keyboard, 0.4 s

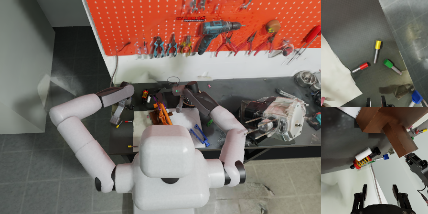R -34 1041 654, -87 44 19, -41 -46 -79, 56. L -199 1092 575, -9 98 16, -91 -15 38, 24. Camera 1152, 1 88 47, 100 -1 0

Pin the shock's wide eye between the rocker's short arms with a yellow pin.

R> a13 f22 s4 i3 q4 l6 L> a26 f3 s37 e4 l3 x1
